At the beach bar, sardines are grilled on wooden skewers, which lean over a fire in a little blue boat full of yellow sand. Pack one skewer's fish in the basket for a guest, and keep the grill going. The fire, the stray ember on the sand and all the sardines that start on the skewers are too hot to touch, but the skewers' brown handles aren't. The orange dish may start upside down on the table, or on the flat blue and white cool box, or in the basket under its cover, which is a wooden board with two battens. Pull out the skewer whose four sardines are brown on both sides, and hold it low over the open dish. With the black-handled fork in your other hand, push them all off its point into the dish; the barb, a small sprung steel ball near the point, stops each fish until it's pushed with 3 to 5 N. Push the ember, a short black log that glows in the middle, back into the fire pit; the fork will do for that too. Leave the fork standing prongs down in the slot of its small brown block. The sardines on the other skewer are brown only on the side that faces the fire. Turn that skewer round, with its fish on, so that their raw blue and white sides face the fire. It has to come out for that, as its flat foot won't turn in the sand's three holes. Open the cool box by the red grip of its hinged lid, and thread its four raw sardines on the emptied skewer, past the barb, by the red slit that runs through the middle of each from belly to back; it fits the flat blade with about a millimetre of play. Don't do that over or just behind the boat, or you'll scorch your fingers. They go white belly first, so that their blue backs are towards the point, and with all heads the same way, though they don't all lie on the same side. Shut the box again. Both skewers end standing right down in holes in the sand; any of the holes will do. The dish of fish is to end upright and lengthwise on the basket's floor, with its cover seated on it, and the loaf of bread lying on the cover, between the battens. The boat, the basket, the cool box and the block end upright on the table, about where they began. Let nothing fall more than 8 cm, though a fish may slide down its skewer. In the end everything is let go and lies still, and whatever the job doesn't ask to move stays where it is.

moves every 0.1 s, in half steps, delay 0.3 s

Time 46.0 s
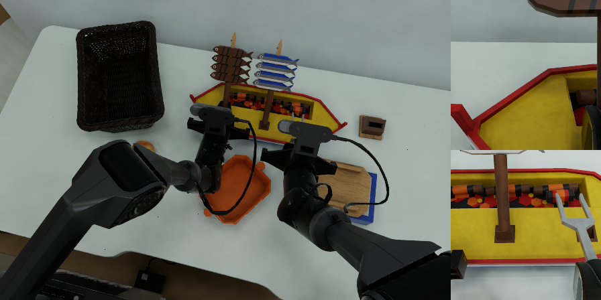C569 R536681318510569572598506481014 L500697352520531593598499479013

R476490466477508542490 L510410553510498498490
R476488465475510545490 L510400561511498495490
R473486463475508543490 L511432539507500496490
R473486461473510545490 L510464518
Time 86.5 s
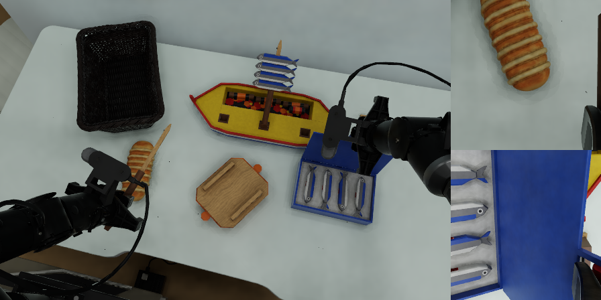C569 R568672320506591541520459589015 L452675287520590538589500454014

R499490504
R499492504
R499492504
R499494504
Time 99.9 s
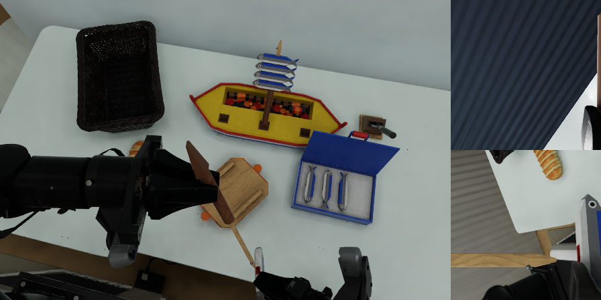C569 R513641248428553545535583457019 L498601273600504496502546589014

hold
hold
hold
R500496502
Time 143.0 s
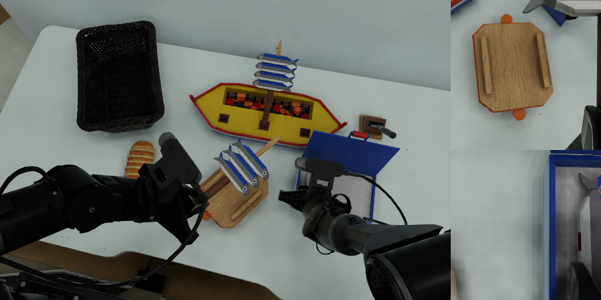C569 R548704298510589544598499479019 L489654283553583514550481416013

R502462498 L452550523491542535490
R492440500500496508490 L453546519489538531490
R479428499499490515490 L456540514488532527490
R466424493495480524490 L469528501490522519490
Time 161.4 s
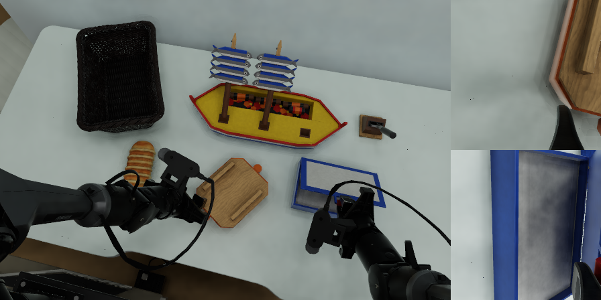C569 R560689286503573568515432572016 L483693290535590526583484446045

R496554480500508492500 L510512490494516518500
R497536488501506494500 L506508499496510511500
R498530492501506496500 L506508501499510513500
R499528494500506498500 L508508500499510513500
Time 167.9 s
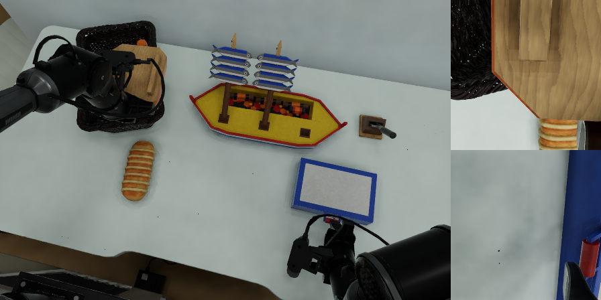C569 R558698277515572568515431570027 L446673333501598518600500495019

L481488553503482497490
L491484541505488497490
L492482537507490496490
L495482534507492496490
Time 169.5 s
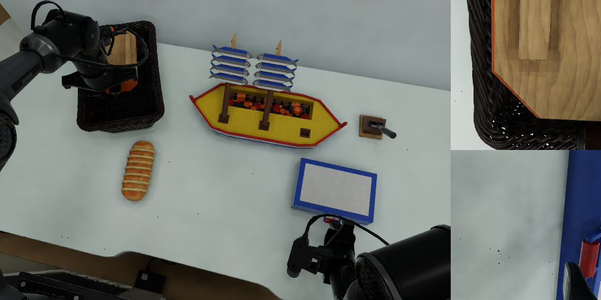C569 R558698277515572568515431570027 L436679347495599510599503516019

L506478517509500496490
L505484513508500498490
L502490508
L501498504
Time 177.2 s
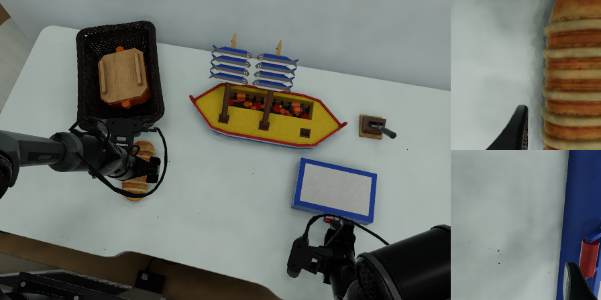C569 R558698277515572568515430570027 L448700312501598522599501489065

L466416577508474492500
L468394565512476489500
L471382560513478485500
L472378558512478481500
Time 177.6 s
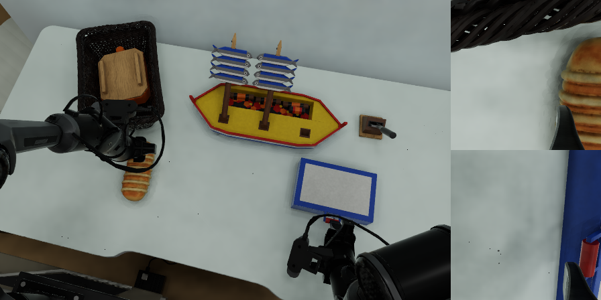C569 R558698277515572568515430570027 L444694323499597524600501501044

L481428568502482483500
L489476578495486485500
L494504565493492489500
L497532550490494492500
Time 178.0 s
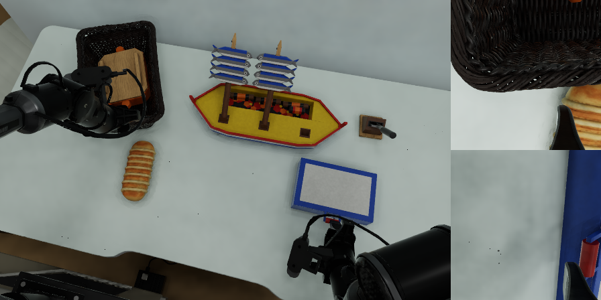C569 R558698277515572568515430570027 L439677334504596528599492514044

L497544542491496496500
L497544540493496495500
L495538534495496495500
L498520525
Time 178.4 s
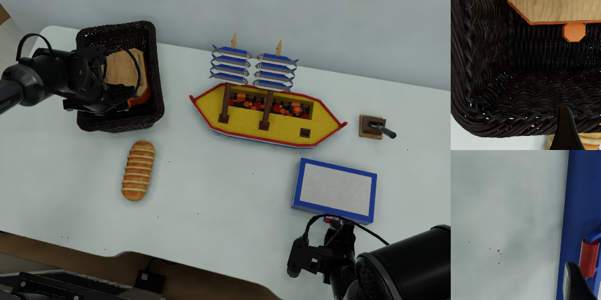C569 R558698277515572568515430570027 L439683341506597522598490517044

L497514523499498496500
L497512521500498498500
L496512519
L496512517500496498500
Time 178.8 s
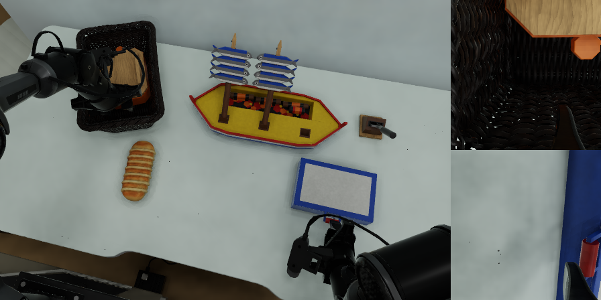C569 R558698277515572568515430570027 L439689344507598519598490518044

L496510517
L496508517500496498500
L496508517
L496506517
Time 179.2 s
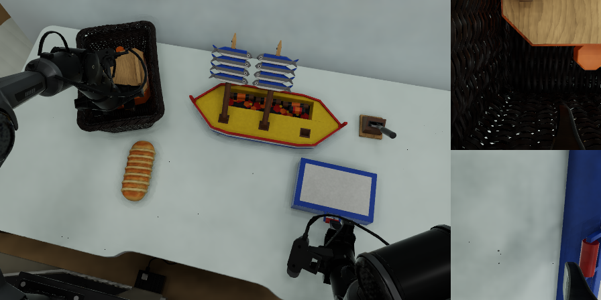C569 R558698277515572568515430570027 L439692345507598517598490518044

L495502515
L495496513
L497492513
L497492513
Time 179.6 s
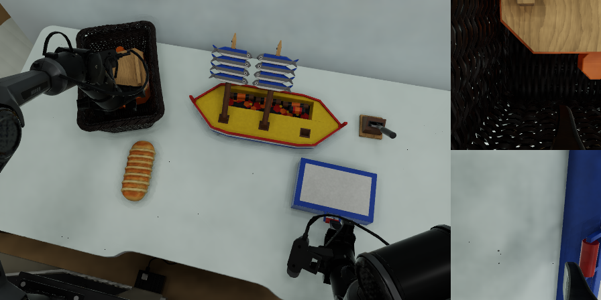C569 R558698277515572568515430570027 L439695346506599516598491519044

L497492513
L496492511
L496494509
L497496507
L499496504
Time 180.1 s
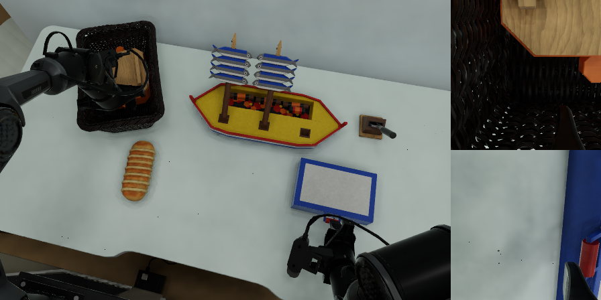C569 R558698277515572568515430570027 L439695347507598516598490520044

hold
hold
hold
L501514506
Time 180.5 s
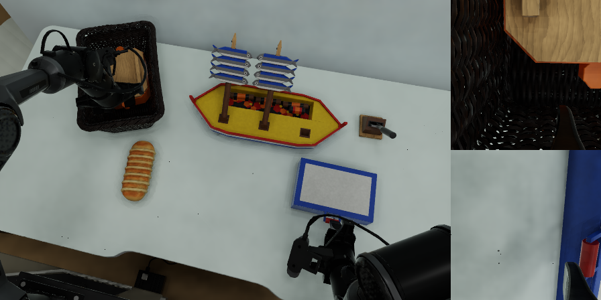C569 R558698277515572568515430570027 L439694347507598517597489520044

L501528514
L500538518
L501542522
L500528518
L501524520
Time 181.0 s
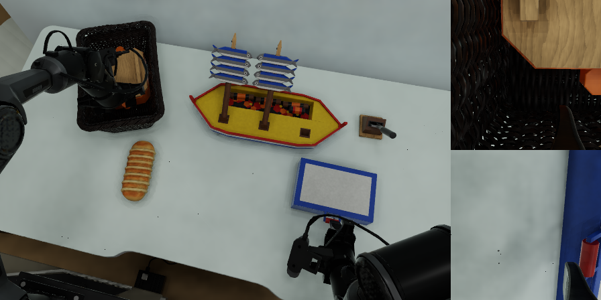C569 R558698277515572568515430570027 L439699349507599515597490520044

L501522522506500499500
L501522524508500500500
L501518520508500500500
L502510516
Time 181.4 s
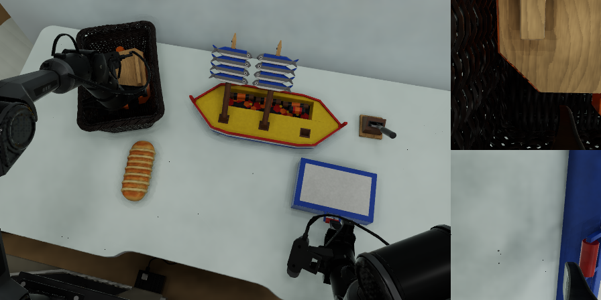C569 R558698277515572568515430570027 L439703351507599515597490520044

L501504512
L500500508502500500460
L501500504502500500460
L500500502500500500471
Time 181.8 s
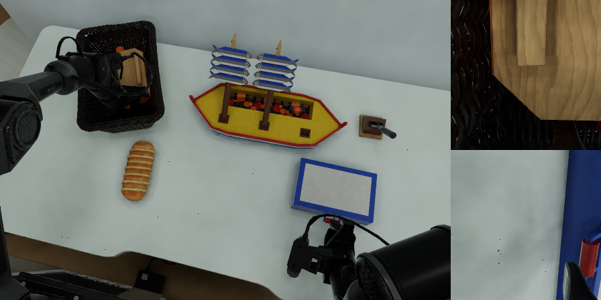C569 R558698277515572568515430570027 L439705352507598517597489520044

L500502500500500500481
L497496497501500506481
L495492495501502512481
L494488491500502518490
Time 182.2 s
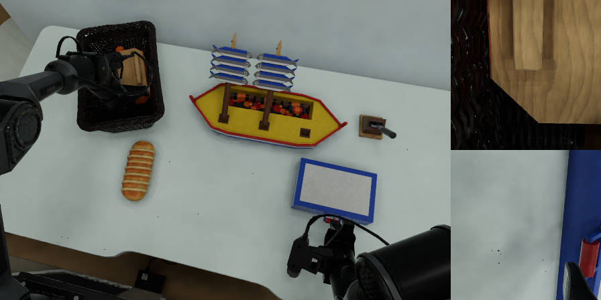C569 R558698277515572568515430570027 L439705352507598517597489520020

L491486488501504522490
L493486489500502516490
L497486495500502508490
L500484498
L500484502
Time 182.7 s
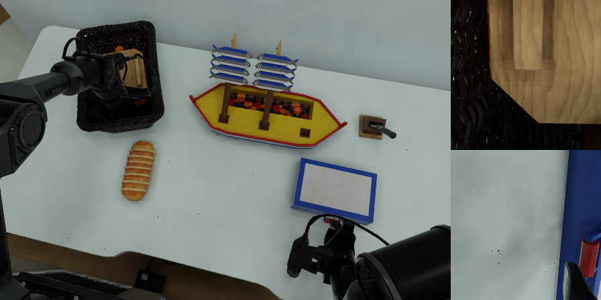C569 R558698277515572568515430570027 L437705351498599517598499518020

L500484502
L500484502
L501486504
L503488505
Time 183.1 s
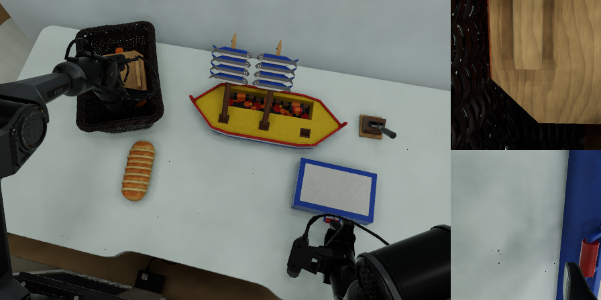C569 R558698277515572568515430570027 L437705350497599515598500518020

L504490509
L504490509
L504494507
L504496507
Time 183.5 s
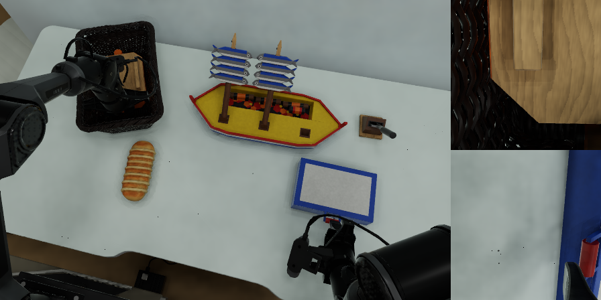C569 R558698277515572568515430570027 L437704349497599515598501518020

L503498505
L501498506
L501498506
L501498506
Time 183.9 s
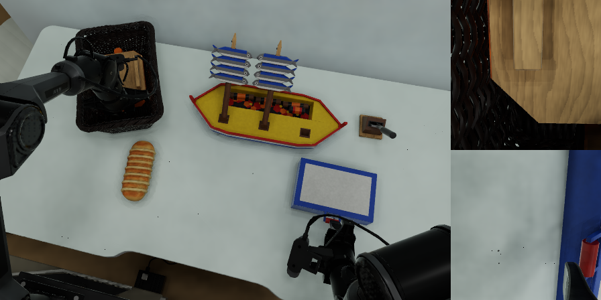C569 R558698277515572568515430570027 L437703350497599515598501518020

L501498506
L501500504
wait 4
L500506500
L500510500
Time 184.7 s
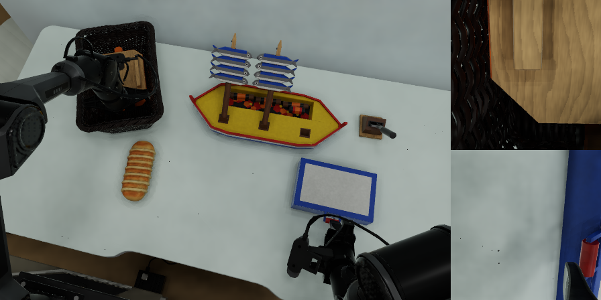C569 R558698277515572568515430570027 L437703350497599516598500518020

L500516498498498498490
L498520498
L497520497
L497516495
L497512495496498499521
L497510495496498499521
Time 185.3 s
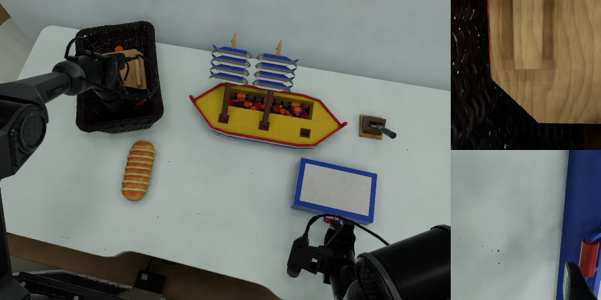C569 R558698277515572568515430570027 L437704351497599517598500518020

L497510495496498499516
L495516487494498499500
L494518483492498500500
L496516484494498499500
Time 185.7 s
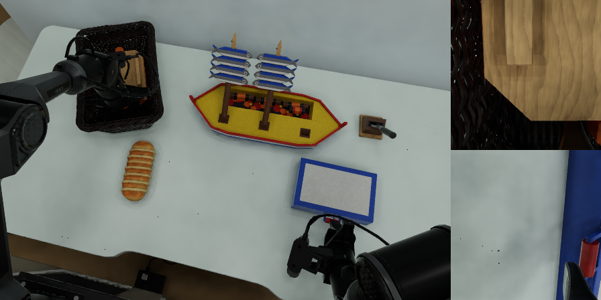C569 R558698277515572568515430570027 L438704353497598518598499517039

L496516484494498501500
L497514486494498501500
L497512488
L496506493
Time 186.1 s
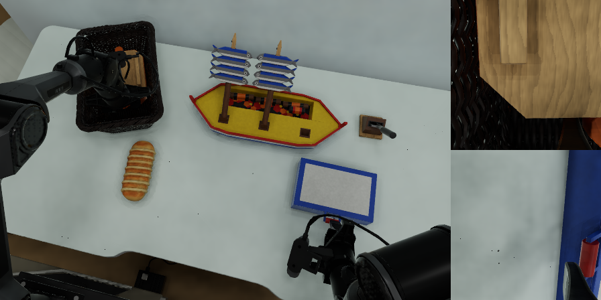C569 R558698277515572568515430570027 L438704352498598518598499517039

L497502495
L497500495
L499502496
hold
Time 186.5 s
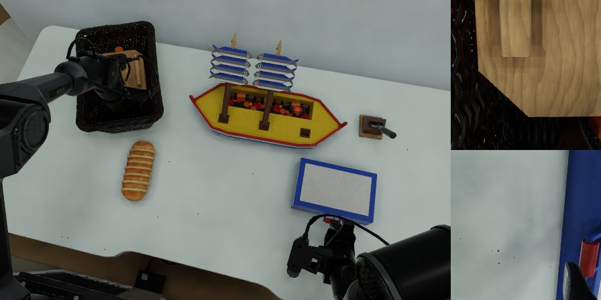C569 R558698277515572568515430570027 L438705351498599517598500518039

hold
hold
L501474494
L504450489
L505430485
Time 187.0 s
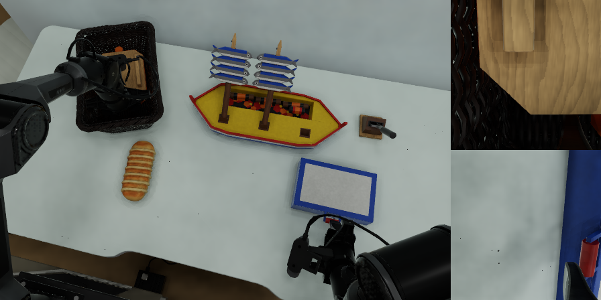C569 R558698277515572568515430570027 L438705351497599516598500518039

L508418488
L508418482507502494540
L510424473512504491540
L513418458520504487535
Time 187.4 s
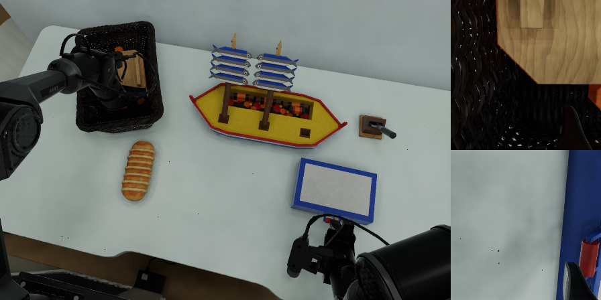C569 R558698277515572568515430570027 L437697349497599515598500519039

L514412454527506486516
L513410450533506484506
L515412447535506484500
L514426444535506484500
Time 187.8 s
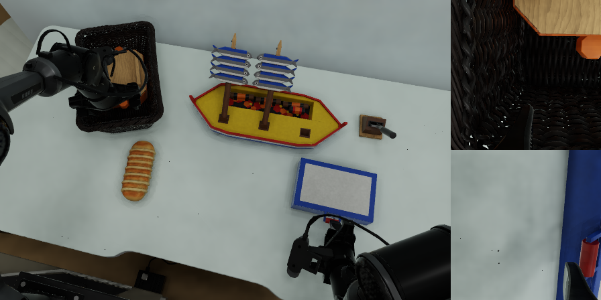C569 R558698277515572568515430570027 L437685341501598521598495519088

L513436440535506484500
L512456462526506490500
L512466460527506492500
L514470452531506491500
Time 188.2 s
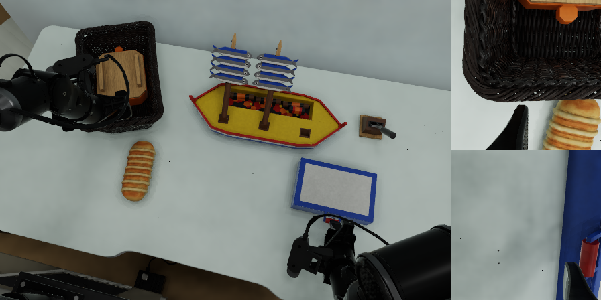C569 R558698277515572568515430570027 L438672328511592538597483515089

L515488439535506492500
L517504439536506494500
L521528456531508499500
L524546472524510505500
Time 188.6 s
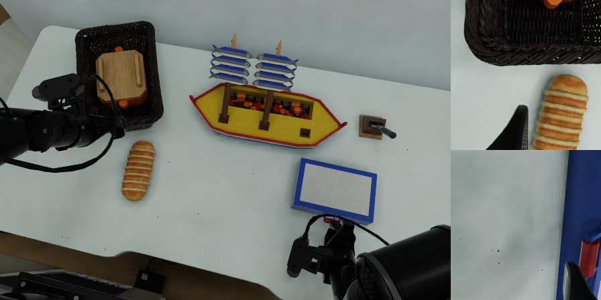C569 R558698277515572568515430570027 L439670317515586549597477510089

L519534492520508506500
L518544500513510511500
L521558501509510514500
L521560501506512517500
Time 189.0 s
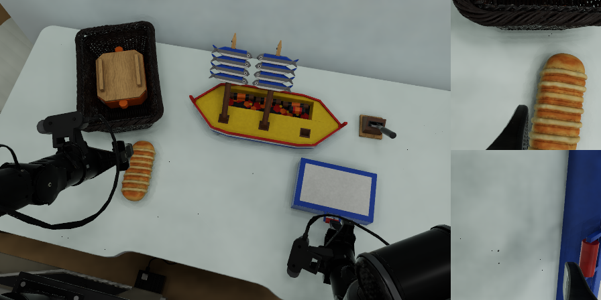C569 R558698277515572568515430570027 L441677311516581556597477505089

L518560500506512517500
L516556500506512517500
L516550500505512515500
L515540501505510513500
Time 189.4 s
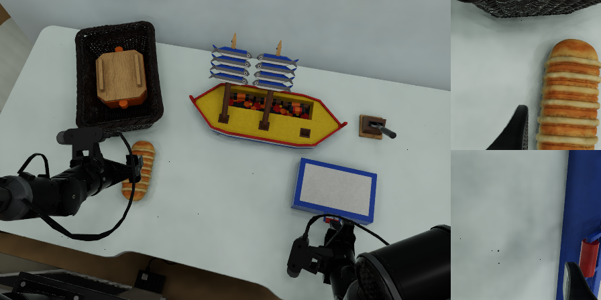C569 R558698277515572568515430570027 L444689310512582556599486498089

L512522506506508509500
L510514510506508507500
L510512510506506507500
L512512509506506507500
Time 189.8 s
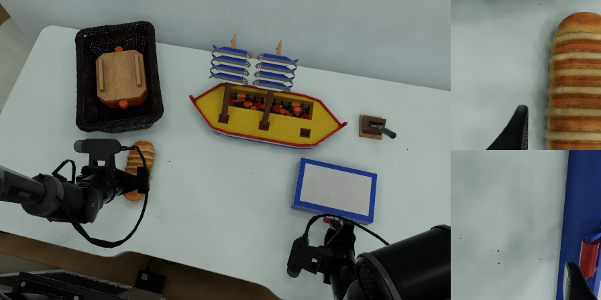C569 R558698277515572568515430570027 L445696308509584554600493494089

L512512508508506506500
L510510508507506505500
L510510508507506505500
L510510508505506505500
